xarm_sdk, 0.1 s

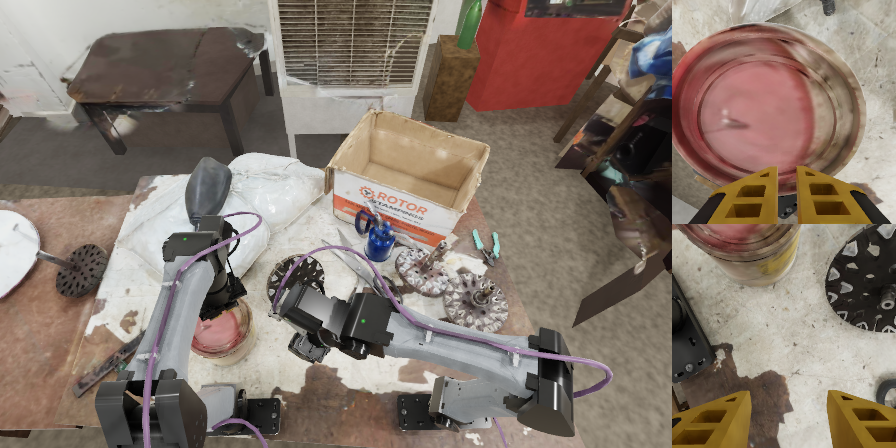R 128 70 193, 23 42 -88, 88 -48 0, 39. L 190 250 167, -5 11 -99, 54 -83 -12, 6. Camera -83 20 899, 56 -2 -83, -2 -100 1
right.set_servo_cartesian([128.4, 70.1, 193.1, -179.8, -28.8, 61.2])
right.set_gripper_position(355)
left.set_servo_cartesian([190.3, 249.8, 167.4, -173.0, -1.1, 32.6])
left.set_gripper_position(59)

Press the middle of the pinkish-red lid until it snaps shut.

right.set_servo_cartesian([128.4, 70.0, 193.1, -179.8, -28.8, 61.2])
right.set_gripper_position(356)
left.set_servo_cartesian([188.2, 261.7, 165.9, -178.9, -1.7, 28.6])
left.set_gripper_position(0)
